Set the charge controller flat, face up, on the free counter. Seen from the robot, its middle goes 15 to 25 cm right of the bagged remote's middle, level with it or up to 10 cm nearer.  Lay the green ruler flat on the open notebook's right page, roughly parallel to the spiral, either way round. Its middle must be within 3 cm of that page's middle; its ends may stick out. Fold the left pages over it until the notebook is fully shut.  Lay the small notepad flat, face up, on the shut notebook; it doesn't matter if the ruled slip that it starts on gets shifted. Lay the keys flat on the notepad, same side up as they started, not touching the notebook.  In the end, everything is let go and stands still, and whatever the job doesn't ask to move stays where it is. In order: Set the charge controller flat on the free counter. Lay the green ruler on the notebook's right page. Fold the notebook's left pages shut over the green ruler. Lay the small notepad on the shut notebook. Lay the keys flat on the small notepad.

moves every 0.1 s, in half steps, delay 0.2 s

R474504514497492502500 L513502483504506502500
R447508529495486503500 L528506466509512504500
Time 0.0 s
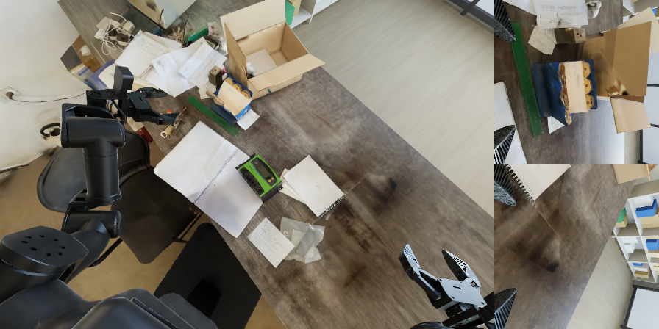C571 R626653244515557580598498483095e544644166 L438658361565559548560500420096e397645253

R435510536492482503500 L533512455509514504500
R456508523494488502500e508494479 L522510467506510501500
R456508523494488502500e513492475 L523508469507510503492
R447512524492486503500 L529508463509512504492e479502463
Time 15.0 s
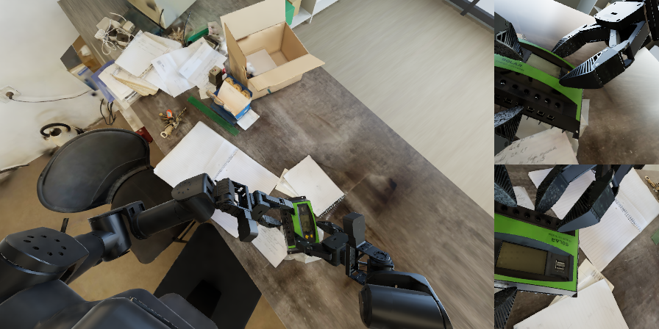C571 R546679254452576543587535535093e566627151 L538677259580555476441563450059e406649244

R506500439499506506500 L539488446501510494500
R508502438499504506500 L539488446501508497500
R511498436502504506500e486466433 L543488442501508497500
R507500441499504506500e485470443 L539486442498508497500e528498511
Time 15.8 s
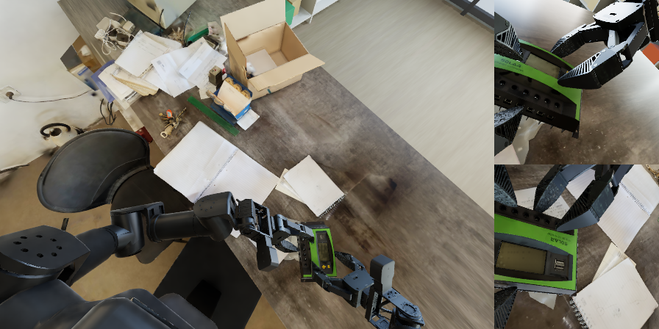C571 R559679232457576549590535525092e560618128 L551677237576555466435563457059e416650247

R514500436499502506500 L541486438500504496500e537496505
R501502457499502506500 L528486458e523496514
R486502485 L513484487
R481498500502498506500 L510486501
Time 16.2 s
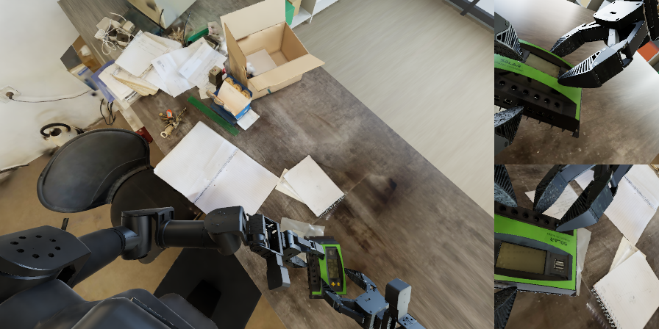C571 R566680219459576550591535522092e555613118 L558677224575555463434563459059e422650245

R481496500502496506500 L509488499
R481496500500496504500 L509488499
R479496501 L507488500
R481496503 L507486500
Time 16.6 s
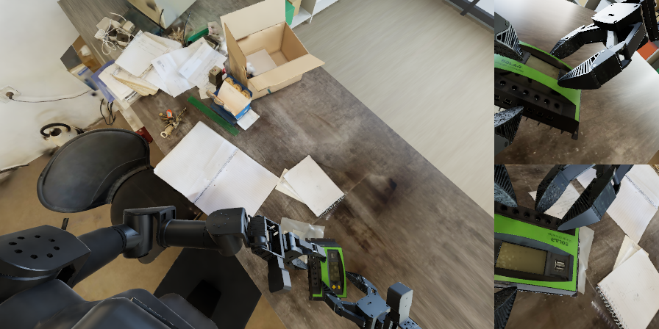C571 R566680218459576550591535521092e554613117 L558677223575555463434563460059e423650246

R481496503503496505500 L507486500
R481496503503496505500 L507486500
R481496500 L509486499
R481496500 L509486499
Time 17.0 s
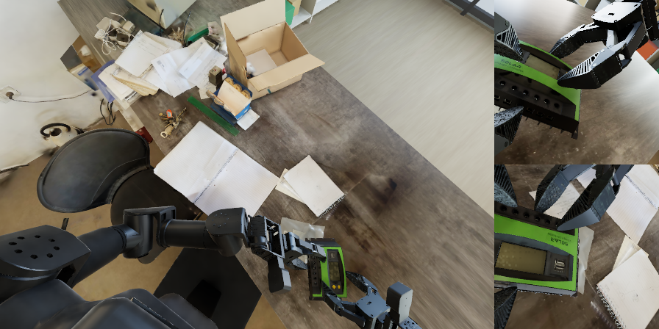C571 R566680218459576550591535522092e554612117 L558677223575555463434563460059e423650246

R481496500 L507486500
R481496500 L507486500
R485496491500508504500 L515486490500510496500
R489496483500520504500 L523486483500522496500
R500496467502516506500 L532486468501518497500
R508496452503508505500 L538488455501510497500e544486521
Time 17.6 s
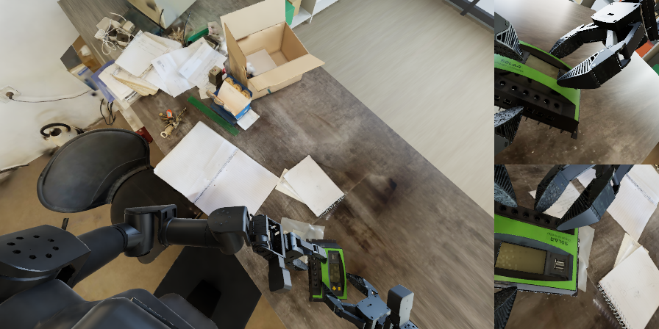C571 R566680216461577551592535517092e552613116 L559677222573555458432563463059e425649248

R513500442500504504500 L539486435500506496500e544488513
R512500438500502504500 L540486436502504496500
R515502438500502504500 L541488434
R515506438 L542490435498502494500
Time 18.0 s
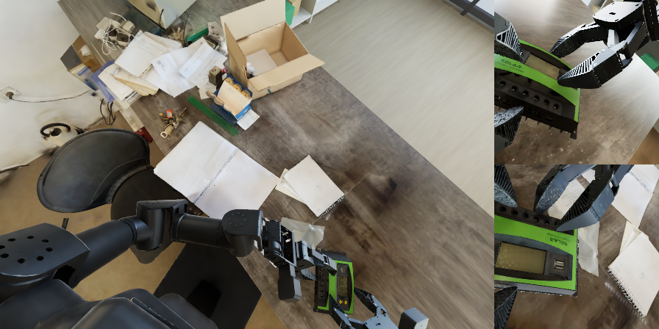C571 R572680207465576555593535510092e545611110 L565678213569555454429563469059e433647251

R511520450 L535504447e538488500
R504532462 L530516457e536482522
R493540481e485516502 L518526477
R484544494e488522508 L512530490
